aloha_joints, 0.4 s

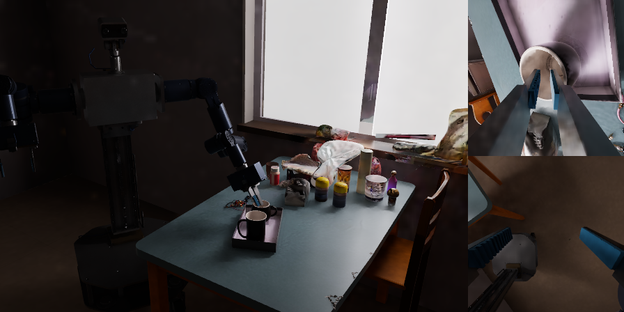R joints 166 -58 58 129 93 -135 -94, 379 -420 318, 28 2 -96, -2 -100 -3, 92. L joints -101 -71 132 -115 10 101 19, 547 455 82, 46 27 -85, -73 -43 -53, 14. Torso joints 557. Base. Camera 1914 -309 862, -85 40 -34, 43 90 0
[-1.755, -1.247, 2.303, -2.009, 0.172, 1.758, 0.338, 0.15, 2.893, -1.007, 1.016, 2.245, 1.621, -2.363, -1.649, 1.00, 0.557, 0.000, 0.000, 0.000]

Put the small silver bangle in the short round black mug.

[-1.817, -1.237, 2.340, -2.240, 0.082, 2.029, 0.427, 0.13, 2.892, -1.007, 1.016, 2.245, 1.621, -2.363, -1.649, 1.00, 0.557, 0.000, 0.000, 0.000]
